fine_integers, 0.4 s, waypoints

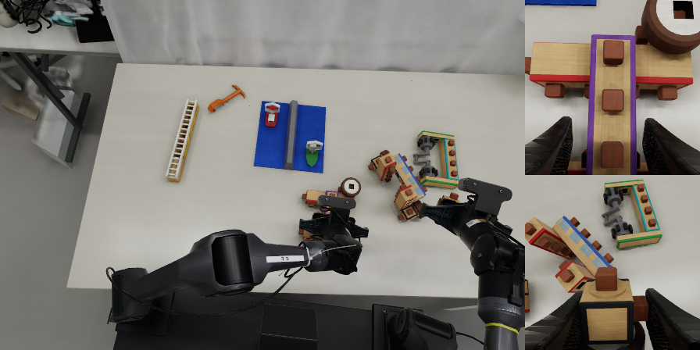R 246 -351 228, 63 -11 -77, -18 -98 0, 42. L 250 -124 48, 58 1 -81, -2 -100 -2, 52. Camera -38 35 950, 39 3 -92, 11 -99 2
24641,-35144,22842,28851,-2561,10483,4221,24979,-12429,4783,-29784,341,-9579,5167

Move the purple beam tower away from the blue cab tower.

24638,-35142,22868,28851,-2560,10481,0,25572,-12644,4685,-29961,157,-9597,4790
